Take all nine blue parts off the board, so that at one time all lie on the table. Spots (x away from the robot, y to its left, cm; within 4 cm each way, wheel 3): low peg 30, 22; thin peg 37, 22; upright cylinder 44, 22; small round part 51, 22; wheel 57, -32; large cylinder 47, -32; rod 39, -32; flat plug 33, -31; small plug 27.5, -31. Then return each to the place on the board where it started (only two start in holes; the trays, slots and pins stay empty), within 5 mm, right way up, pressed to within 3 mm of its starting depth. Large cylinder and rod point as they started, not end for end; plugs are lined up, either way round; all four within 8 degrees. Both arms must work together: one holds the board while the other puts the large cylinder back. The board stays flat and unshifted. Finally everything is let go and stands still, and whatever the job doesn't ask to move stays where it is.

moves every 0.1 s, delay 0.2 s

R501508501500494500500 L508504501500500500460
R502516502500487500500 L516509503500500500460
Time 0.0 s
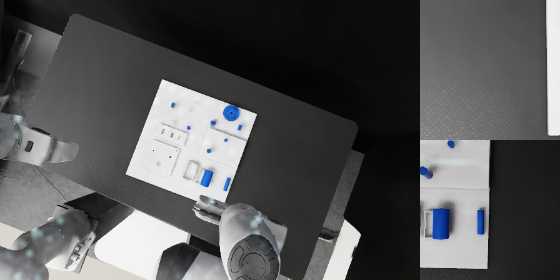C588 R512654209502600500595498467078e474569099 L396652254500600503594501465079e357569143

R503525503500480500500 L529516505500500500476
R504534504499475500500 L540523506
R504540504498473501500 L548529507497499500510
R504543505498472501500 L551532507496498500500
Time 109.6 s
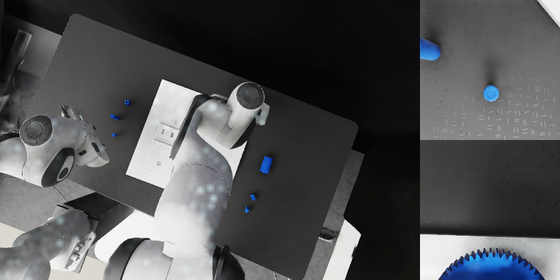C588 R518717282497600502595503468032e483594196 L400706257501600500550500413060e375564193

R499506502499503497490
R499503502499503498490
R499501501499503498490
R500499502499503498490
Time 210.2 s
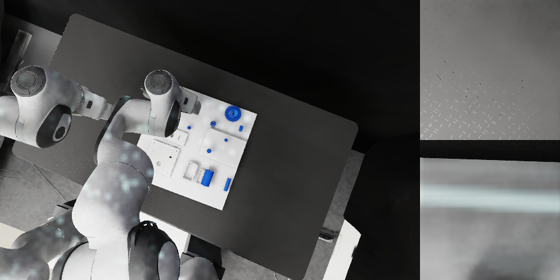C588 R463724291500600500595500468008e457603196 L403694281500600500594499466028e375566198

R495495496
R496496496
R497496496
R497496496
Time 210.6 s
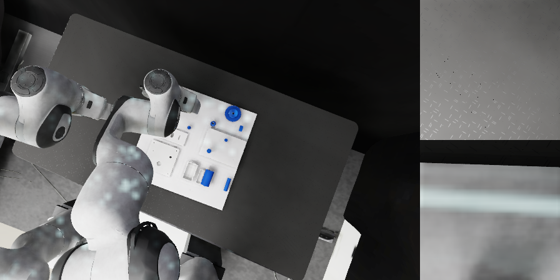C588 R462723291499600501595501468008e457603196 L403694281500600500594499466028e375566198

R498496496
R498496496
R498496496
R499496496
R500499495
R502502494
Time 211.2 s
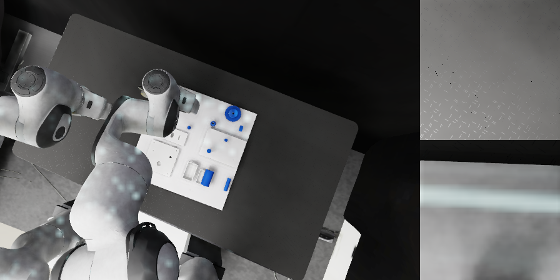C588 R461722291499600501595501469008e456603195 L403694281500600500594499466028e375566198

R503505494
R503507494
R502506495
R502505496
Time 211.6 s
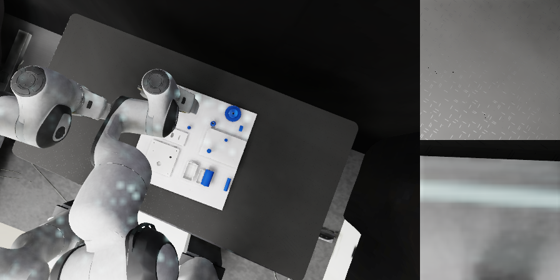C588 R461722290499600500595501469008e456602195 L403694281500600500594499466028e375566198

R501504497
R501504498
R501504498
R501504498
R501503498
R501503499
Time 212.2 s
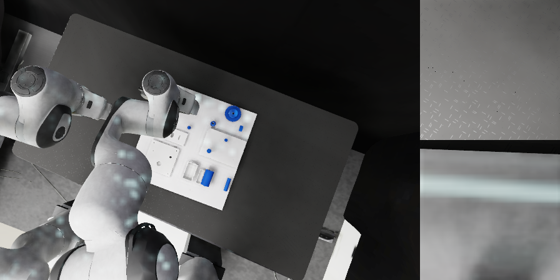C588 R461723290499600500595501469008e456602195 L403694281500600500594499466028e375566198

hold
hold
hold
hold
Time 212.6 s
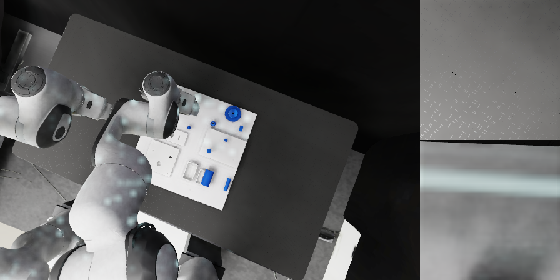C588 R461724289500600499595500468008e456602195 L403694281500600500594499466028e375566198

hold
R500501503
R499501505
R499501505
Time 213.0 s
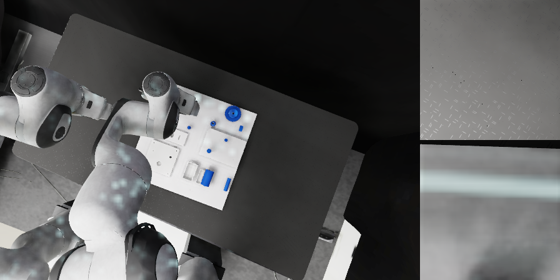C588 R461724289500600500595500468008e456602195 L403694281500600500594499466028e375566198

R499501505
R499501505
R499501505
R499501505500500500540
R500501505499500500540
R500502504499500500537
R501502502499500500515
R501502501
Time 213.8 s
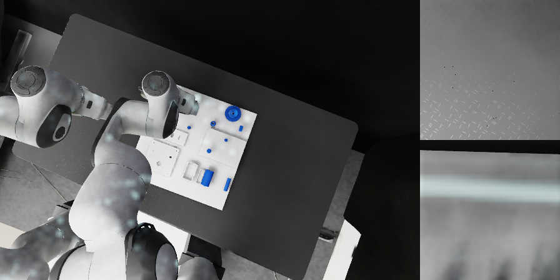C588 R461723290500600501595501468043e456603195 L403694281500600500594499466028e375566198

hold
hold
R502499500
R502499500
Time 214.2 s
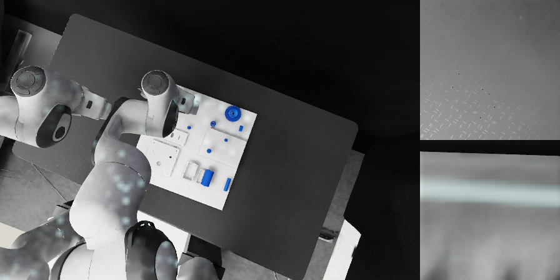C588 R461724291500600500595500468049e456603196 L403694281500600500594499466028e375566198

R502491498
R501483496
R501470495
R501457494
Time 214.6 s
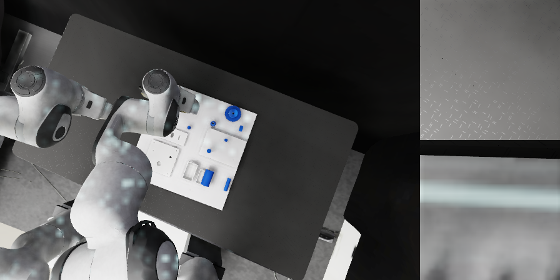C588 R461724291500600500595500467049e456604196 L403694281500600500594499466028e375566198

R510452490
R519452486
R530463480
R537474474
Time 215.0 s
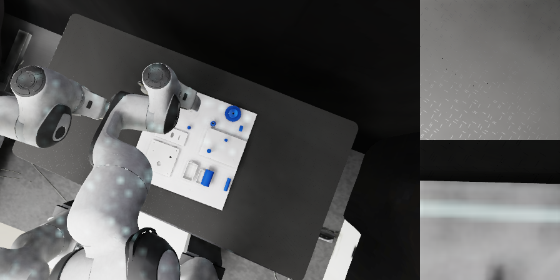C588 R463715293499600500594501467049e457600194 L403694281500600500594499466028e375566198

R541484471499499500509
R543490471499498500509
R544492472499497501505
R544492474500496501500
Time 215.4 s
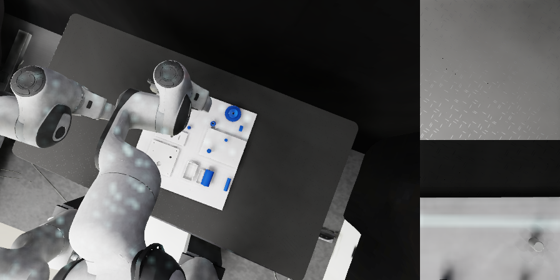C588 R472708291500600500593500464053e460594191 L403694281500600500594499466028e375566198

R543492475501496501500
R542492475502496501500
R541492475502497501500e525479488
R540492475502497501500e525480488
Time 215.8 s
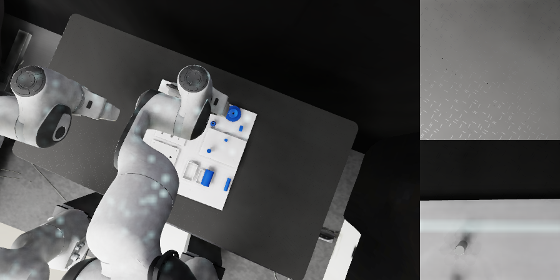C588 R488708286500600498593499464058e466592191 L403694281500600500594499466028e375566198

R539492476502497501500
R534492478502496501500
R525493480502496501500
R518494482502496501500
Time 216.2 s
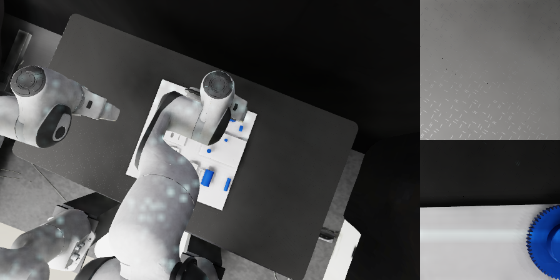C588 R502707283500600498593499462058e472590191 L403694281500600500594499466028e375566198

R514494483502496500500
R511495484502495500500
R510494485502495500500
R509494485502495500500
